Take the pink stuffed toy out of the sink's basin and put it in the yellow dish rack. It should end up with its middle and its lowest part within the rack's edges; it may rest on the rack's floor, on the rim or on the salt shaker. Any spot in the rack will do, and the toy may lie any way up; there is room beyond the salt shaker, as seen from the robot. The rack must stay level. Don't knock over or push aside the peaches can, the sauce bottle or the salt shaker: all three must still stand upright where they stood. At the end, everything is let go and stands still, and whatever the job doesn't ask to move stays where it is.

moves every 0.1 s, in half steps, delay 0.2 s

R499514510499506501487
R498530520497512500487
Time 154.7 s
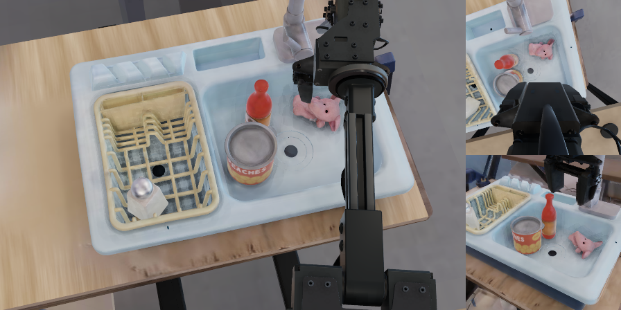C565 R528665346502600509400501509049

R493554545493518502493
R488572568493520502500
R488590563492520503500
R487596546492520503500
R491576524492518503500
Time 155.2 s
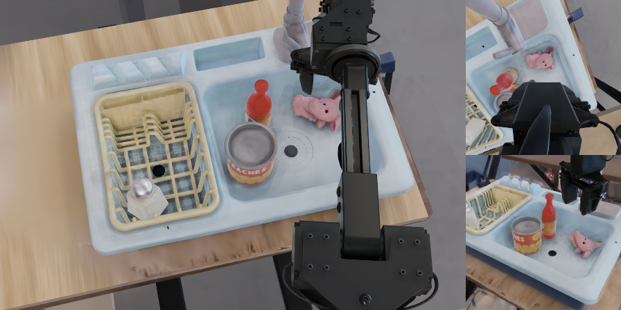C565 R528675355501600505403500525036

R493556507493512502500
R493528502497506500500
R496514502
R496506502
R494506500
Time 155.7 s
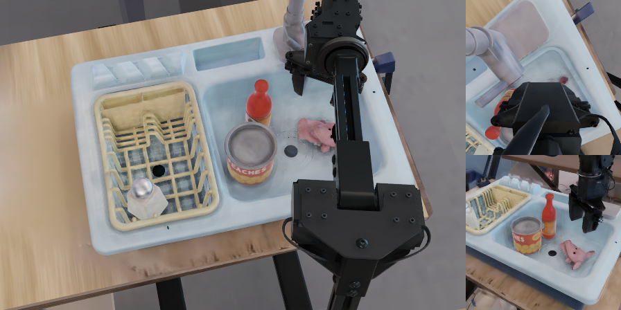C565 R527687360499600502407499537036

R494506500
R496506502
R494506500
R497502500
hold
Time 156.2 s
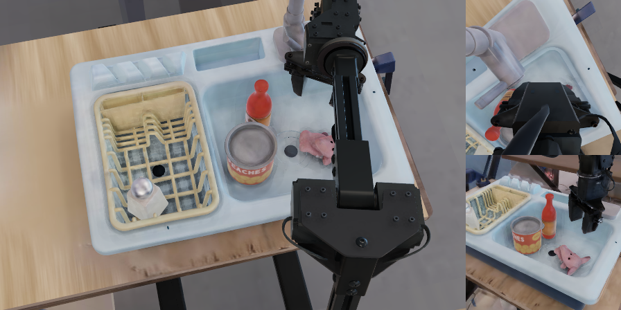C565 R527687360499600502407499537036

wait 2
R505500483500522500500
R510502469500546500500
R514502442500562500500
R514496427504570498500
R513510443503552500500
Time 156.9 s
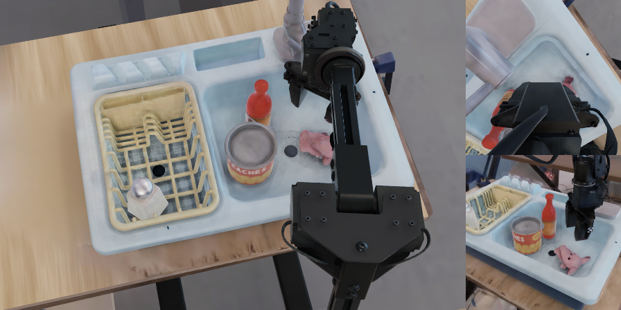C565 R527690356500600499417500556036

R509524470504530498500
R507528487501514499500
R504524493
R506512500503502500463
R504504498500502500463
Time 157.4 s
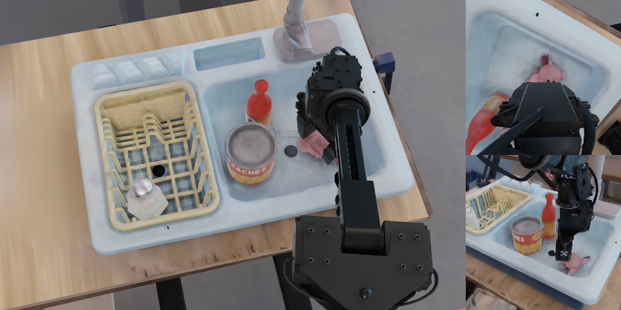C565 R528695346500600500440500580036

R506498500500500500478
R504498501500500500483
R506498500500502500484
R504498498500500500484
R504500498500500500485
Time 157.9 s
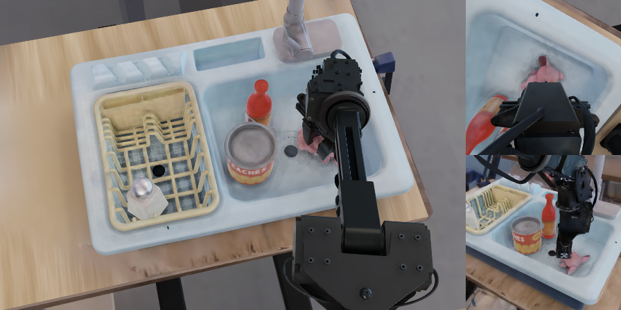C565 R528696347500600502440499580016

R501476501
R501454501
R501422501
R500396506
R500408506
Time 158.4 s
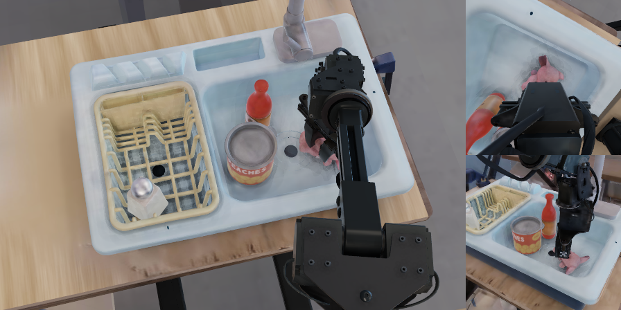C565 R529693345500600497440502580015

R500434503
R500466500
R499484501
R499494499
R500494500
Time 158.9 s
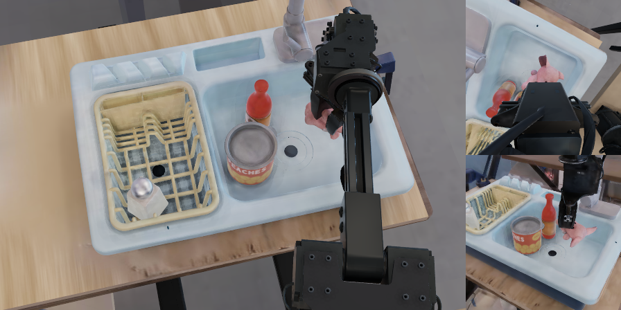C565 R529678346500600499440501580015

R501494499
R499494499
R499496499
hold
hold
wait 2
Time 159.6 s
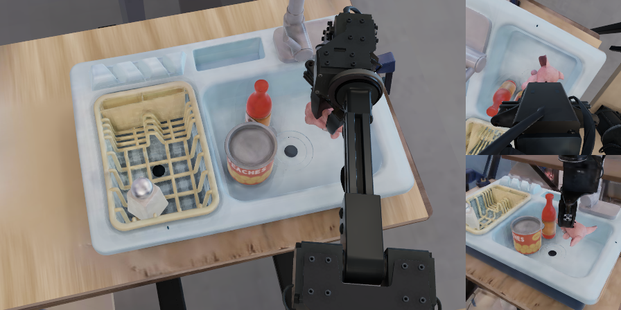C565 R529677346500600500440500580015

R479498496500496500490
R457494496500494500490
R420490488500488500490
R393488482500482500490
R375484478500478500490
R366484475500476500490
R362484474500476500490
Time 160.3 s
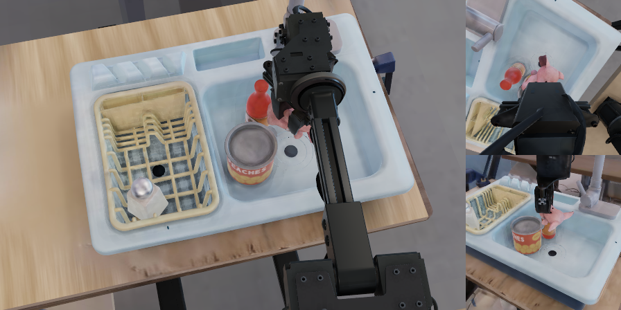C565 R514674344501600500436500577015

R362482474500476500490
R379504471499478501490
R396532470496480499490
R432562479496486499490
R459582491499490499490
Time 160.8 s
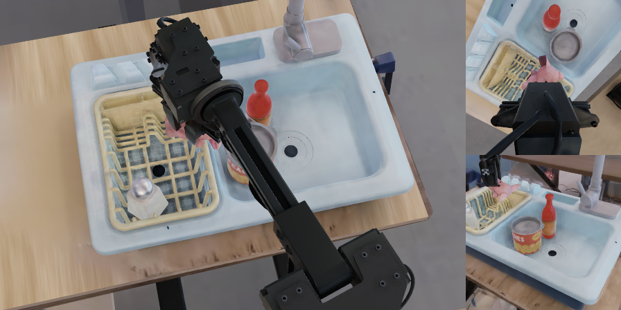C565 R486670338500600501425500566015

R483586495
R494588494
R497568494
R498548496
R497528497499500499521
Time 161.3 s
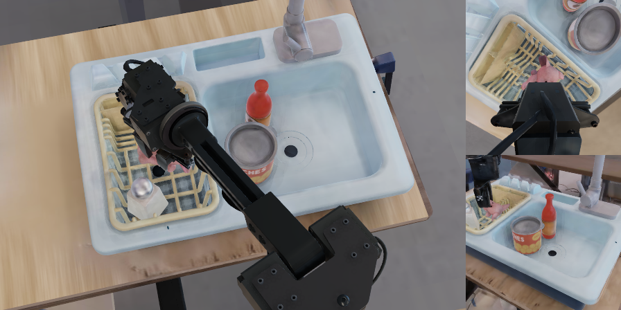C565 R478686337500600502422498562015

R497516497499500499522
R497510497500500500517
R497510497
R497510497
R497510497
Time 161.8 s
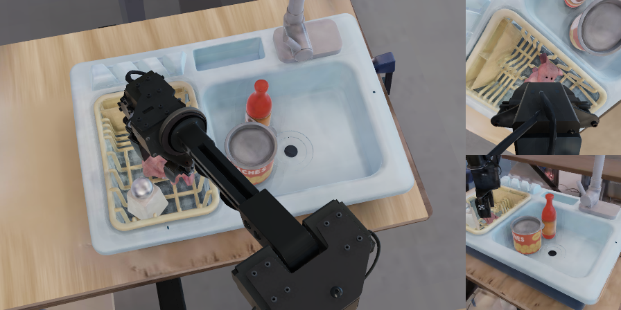C565 R478690337500600502422499563035

R499508499
R500504500
hold
hold
hold
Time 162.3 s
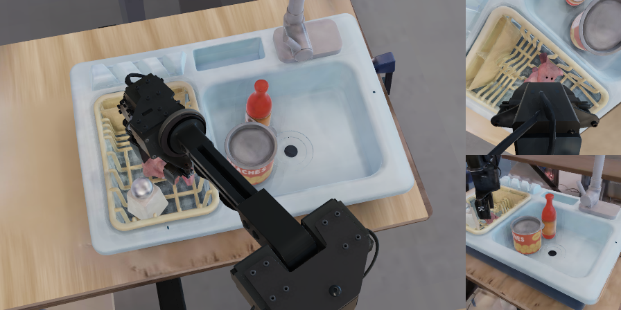C565 R478691337500600502422499562035

R497482503
R494464506
R496442504499500499513
R497424503500500500513
R499436501501500501507
R499448501
R500470500
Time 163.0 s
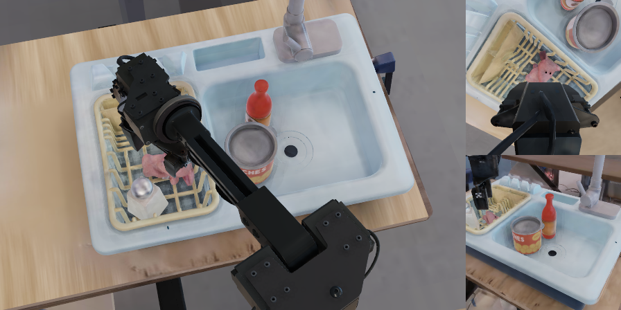C565 R477682337502600499422502562047

R501482499
R501488499
R501490499
R501490499
R501490499
R500492500
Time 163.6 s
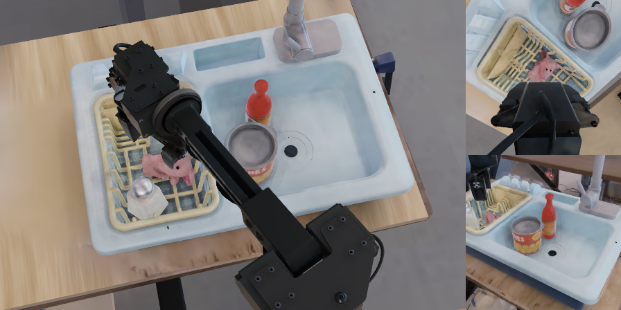C565 R477678338502600500422501562047

hold
hold
hold
hold
hold
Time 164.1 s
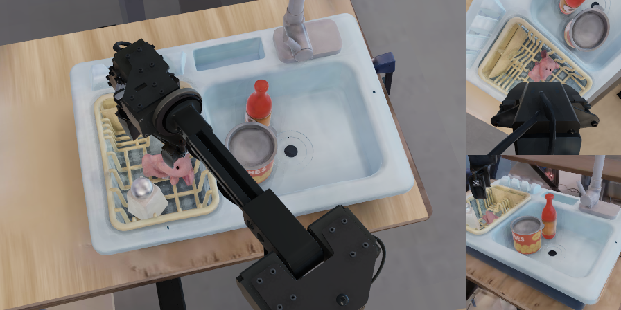C565 R477677338501600500422501562047

hold
hold
hold
hold
hold
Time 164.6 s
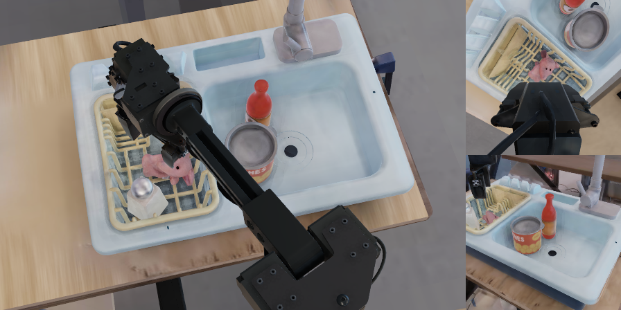C565 R477677338501600500422501562047

hold
hold
hold
hold
hold
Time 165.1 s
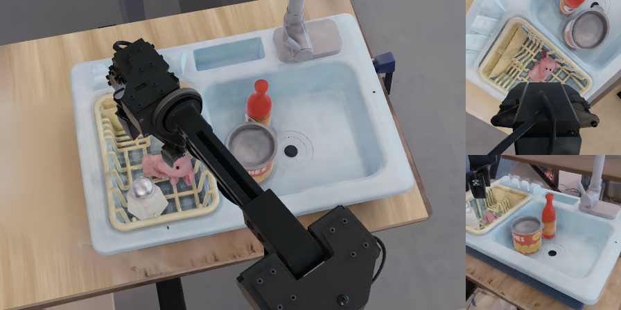C565 R477677338501600500422501562047

done
